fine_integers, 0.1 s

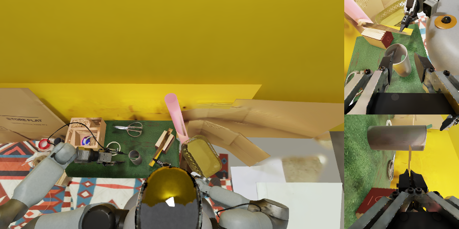R 298 113 99, 46 88 -11, 5 10 99, 2. L 276 255 177, 13 -80 -58, -97 0 -22, 35. Camera 53 3 1261, 42 2 -91, 8 -100 1
29818,11292,9899,5008,20673,18473,226,27608,25460,17710,16192,-18154,10543,3515

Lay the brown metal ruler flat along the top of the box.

30180,10968,9425,5031,20646,18483,0,27691,25459,17340,16363,-17319,11028,2812
